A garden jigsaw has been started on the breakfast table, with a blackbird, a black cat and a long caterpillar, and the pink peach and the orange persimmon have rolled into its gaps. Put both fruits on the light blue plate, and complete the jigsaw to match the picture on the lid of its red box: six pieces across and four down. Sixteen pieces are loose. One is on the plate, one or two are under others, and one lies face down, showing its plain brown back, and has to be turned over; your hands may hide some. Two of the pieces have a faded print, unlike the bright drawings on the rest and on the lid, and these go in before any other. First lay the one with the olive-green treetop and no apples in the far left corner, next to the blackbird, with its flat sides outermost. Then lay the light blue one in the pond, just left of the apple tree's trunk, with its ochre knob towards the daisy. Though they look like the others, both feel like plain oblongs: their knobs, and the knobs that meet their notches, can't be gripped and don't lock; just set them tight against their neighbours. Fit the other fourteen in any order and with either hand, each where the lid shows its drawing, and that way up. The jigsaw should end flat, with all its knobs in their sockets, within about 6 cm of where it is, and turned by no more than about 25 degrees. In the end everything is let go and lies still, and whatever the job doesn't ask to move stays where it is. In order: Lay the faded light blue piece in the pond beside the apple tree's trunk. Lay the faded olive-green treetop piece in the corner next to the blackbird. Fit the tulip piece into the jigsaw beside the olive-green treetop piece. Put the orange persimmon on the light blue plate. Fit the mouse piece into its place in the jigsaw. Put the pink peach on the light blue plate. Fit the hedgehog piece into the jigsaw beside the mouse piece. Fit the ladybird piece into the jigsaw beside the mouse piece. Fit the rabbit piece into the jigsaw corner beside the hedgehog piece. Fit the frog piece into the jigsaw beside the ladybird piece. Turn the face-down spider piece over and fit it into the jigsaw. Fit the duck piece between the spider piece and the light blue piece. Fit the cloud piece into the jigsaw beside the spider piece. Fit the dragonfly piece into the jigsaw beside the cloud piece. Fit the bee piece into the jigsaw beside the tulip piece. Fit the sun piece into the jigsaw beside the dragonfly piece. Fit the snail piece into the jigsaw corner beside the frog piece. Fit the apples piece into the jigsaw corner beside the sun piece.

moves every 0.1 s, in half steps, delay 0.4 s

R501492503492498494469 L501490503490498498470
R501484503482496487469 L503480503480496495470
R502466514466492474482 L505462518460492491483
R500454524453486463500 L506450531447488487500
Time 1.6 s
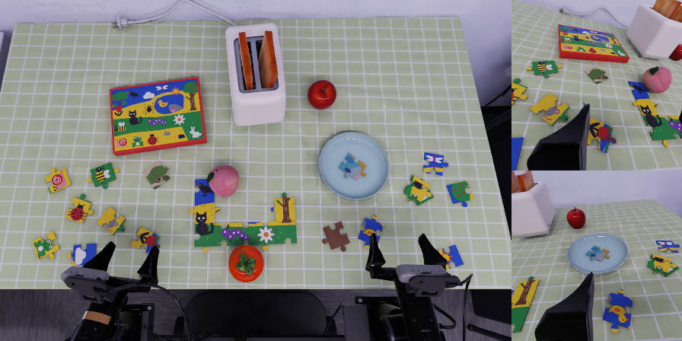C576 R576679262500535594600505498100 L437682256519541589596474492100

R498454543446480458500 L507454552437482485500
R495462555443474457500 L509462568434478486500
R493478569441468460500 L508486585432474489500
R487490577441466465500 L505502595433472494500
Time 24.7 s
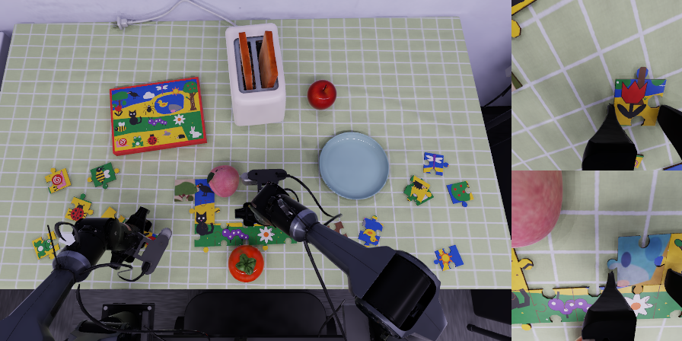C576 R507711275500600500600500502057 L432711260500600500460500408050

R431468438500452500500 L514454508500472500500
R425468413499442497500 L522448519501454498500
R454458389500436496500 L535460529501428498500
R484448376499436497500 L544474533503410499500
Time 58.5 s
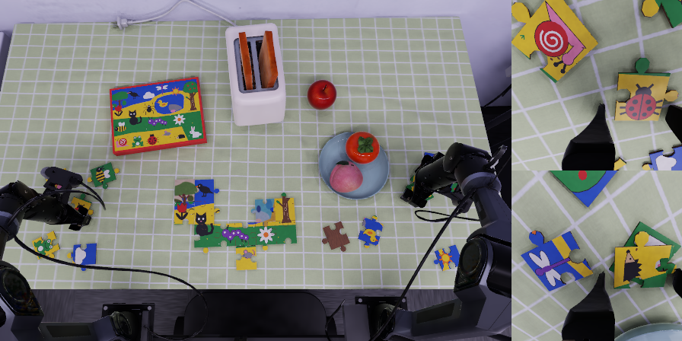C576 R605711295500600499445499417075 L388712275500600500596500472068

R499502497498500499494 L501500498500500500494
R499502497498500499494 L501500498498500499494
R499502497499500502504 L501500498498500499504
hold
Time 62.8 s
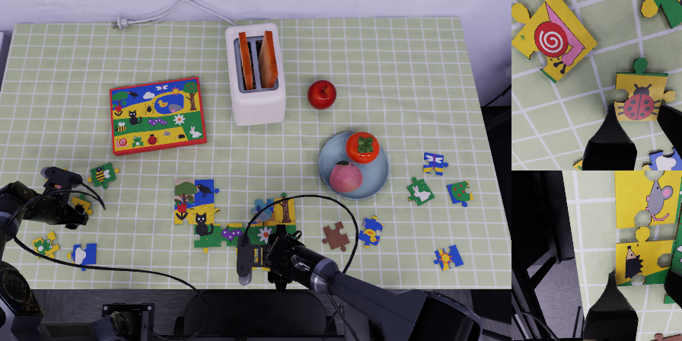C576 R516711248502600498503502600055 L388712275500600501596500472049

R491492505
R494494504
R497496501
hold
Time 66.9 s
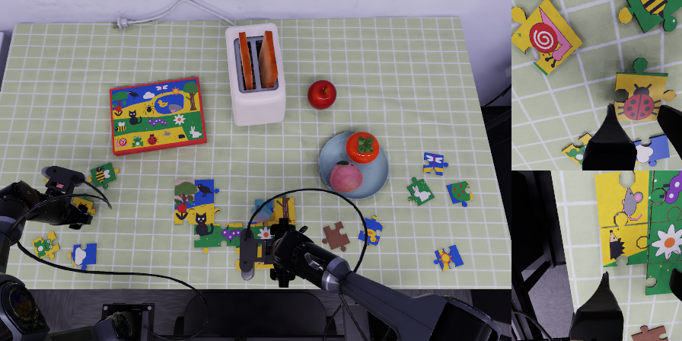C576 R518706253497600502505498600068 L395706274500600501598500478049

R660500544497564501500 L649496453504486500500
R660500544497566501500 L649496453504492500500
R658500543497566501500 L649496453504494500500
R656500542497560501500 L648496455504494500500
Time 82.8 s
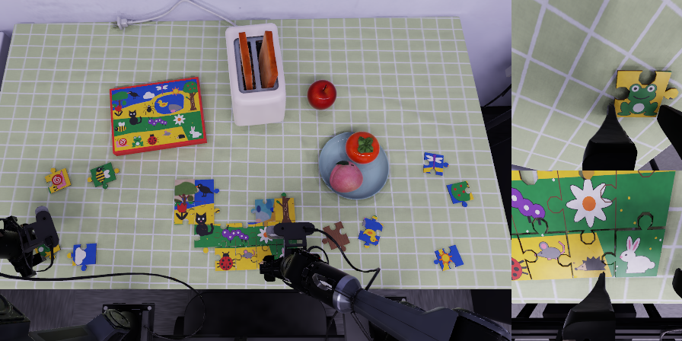C576 R521708246498600501600502501075 L370710254492600494550499413049

R582500546464626526500 L646494483504428500500
R569502542465610524500 L646492483504438500500
R556504532467592520500 L648494484504444500500
R537510515472562514500 L647494481503456497500
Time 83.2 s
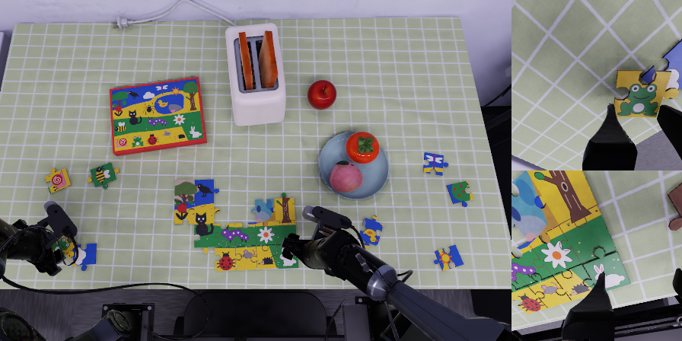C576 R533705253488599496589509455075 L386705253493600494573501431049

R523516502476542509500 L647496481502464496500
R510512493484522506500 L647496481502472496500
R501508487488512503500 L647496481502478496500
R498506486490506502500 L647496481502476495500
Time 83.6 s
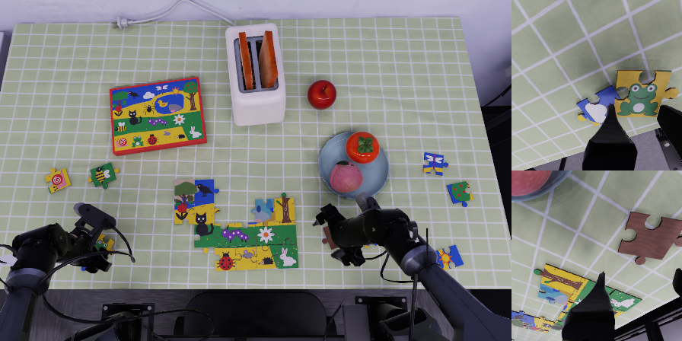C576 R545705263472596494545508411075 L410704251494600493590502457049

R496504485490504502500 L647494481501472494500
R496504485491502500500 L647494485501464494500
R498504486493502501500 L650494489500456496500
R497504488493502501500 L631494491502454496500
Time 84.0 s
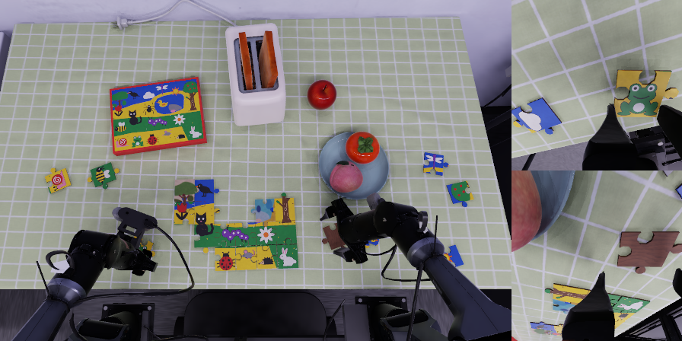C576 R548706264469595493534504406075 L435705249496600492595501469049

R497502492 L613494494502454496500
R498502495 L580508497502464496500
L557520500502474495500
L536520503504484495500
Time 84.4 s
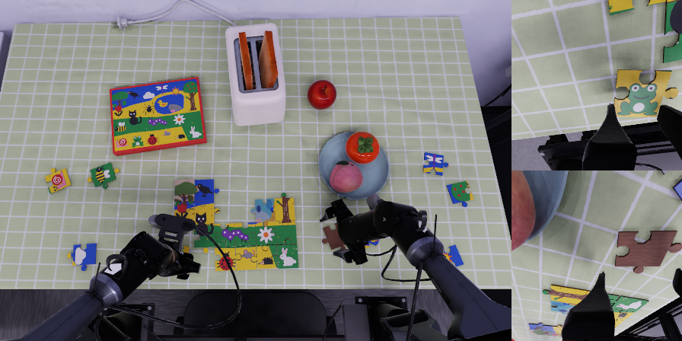C576 R547706263469595492533503406075 L457705246498599490599501485049

L524514504505490494500
L515506505502494495500
L511500505502498495500
L508498501
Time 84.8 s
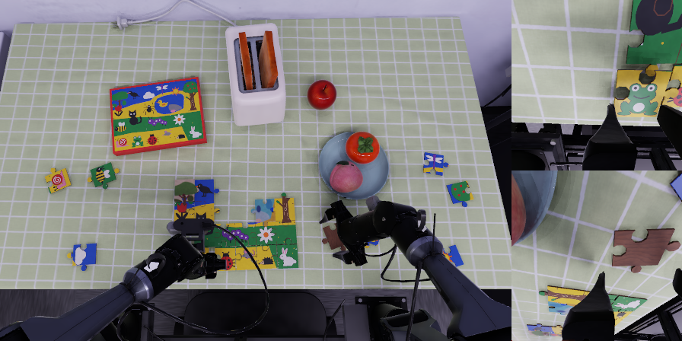C576 R547707262469594490533501406075 L469707244498599489600502504049

L507496503
L505494502
L505494502
L505496502
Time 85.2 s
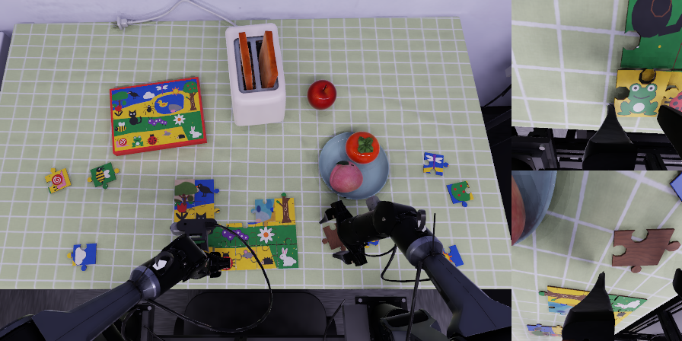C576 R547707262469594490533501406075 L470709244499599489600502506049

L504496502
L502496501
hold
hold
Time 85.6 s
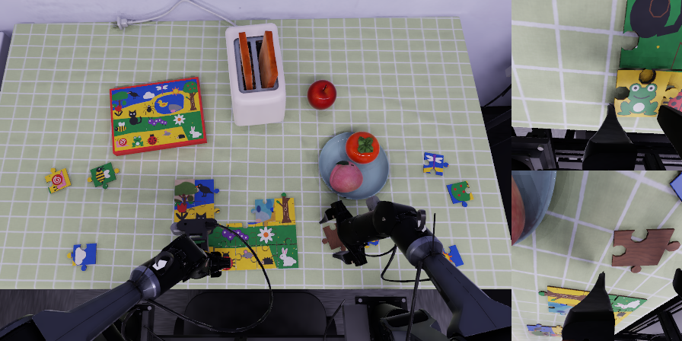C576 R547707262469594490533501406075 L471709244500599489600501507049

hold
hold
R502510501 L499504497
R502520501500498500500 L500506496
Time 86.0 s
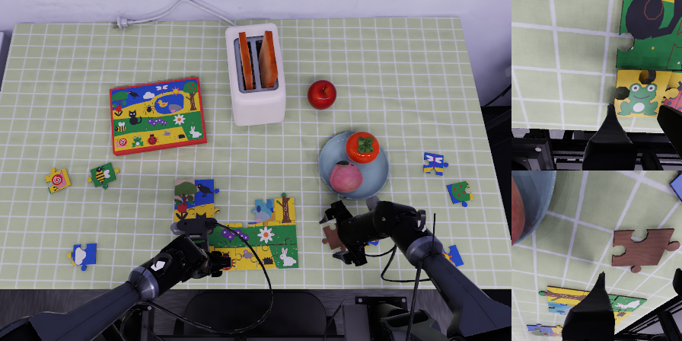C576 R547707262469594490533501406075 L471709245501600490600499507049

R501526503 L500506496
R502526505 L500508496500502500500
R500518509506498501500 L500506496
R501514507 L502506496
R501508507 L501504498
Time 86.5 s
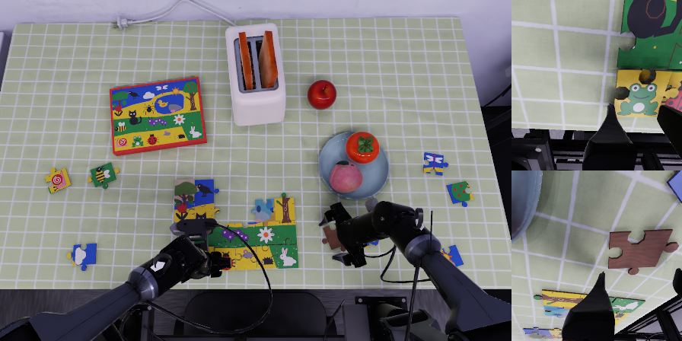C576 R547709261468594487533498405075 L471709245501600490600499507049

R501504507 L501504498
R503504503 L499504497
R503504503 L499506497
R503504503 L499504497
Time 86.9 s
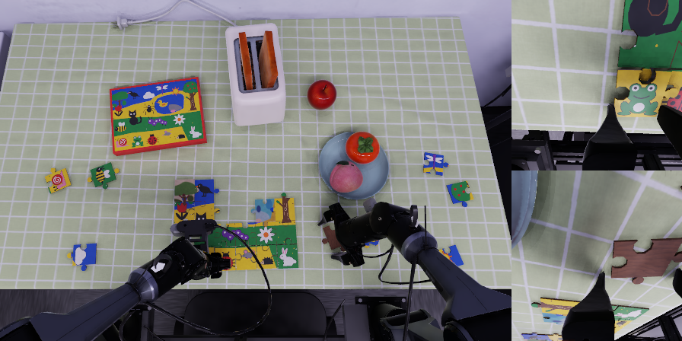C576 R547711262468594489533500406075 L471710244502600491600499507049

R503504503 L501504498
R503504503
R503504503
R503504503
R503504503
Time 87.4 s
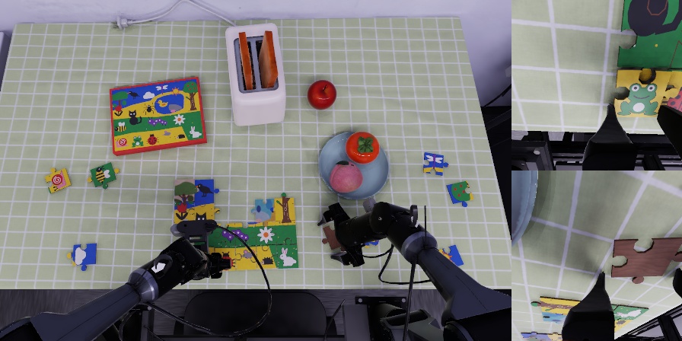C576 R547711261468594488533500406075 L471710244502600491600499506049

R503504503
R503504503
R503502503501500498474 L500500500500502500514
R503502503501500498474 L500500500500502500509
R502502505503500499485
R502502505503498499494
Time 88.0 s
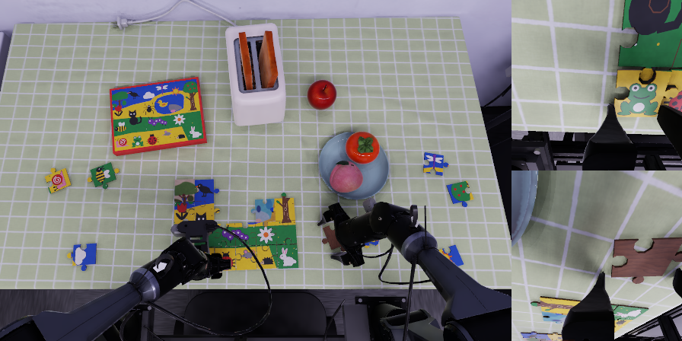C576 R547711261468594488533500406075 L471710244501600490600499506049

R502502505503500499494
R502502505503500499494
R502502505503500499504
R502502505
